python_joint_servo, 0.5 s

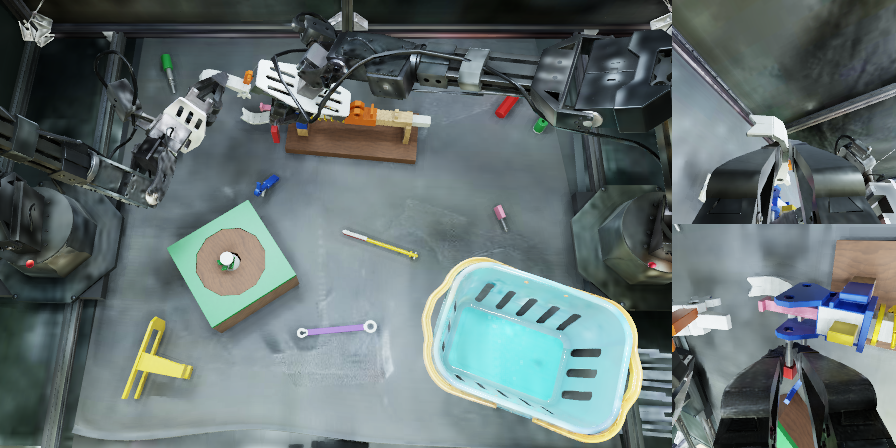R joints -21 33 -16 8 42 70, 192 110 92, 9 50 -86, -6 -86 -50, 4. L joints 8 3 64 -64 -73 -44, 228 194 144, 92 -38 -12, -6 -44 89, 5. Camera -248 -5 862, 32 2 -95, 2 -100 -2
right.servo_j([-0.369, 0.572, -0.271, 0.137, 0.732, 1.221])
right.gripper.move(0.004)
left.servo_j([0.140, 0.054, 1.123, -1.118, -1.277, -0.760])
left.gripper.move(0.005)

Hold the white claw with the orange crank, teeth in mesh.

right.gripper.move(0.000)
left.servo_j([0.127, 0.137, 1.095, -1.104, -1.319, -0.780])
left.gripper.move(0.000)
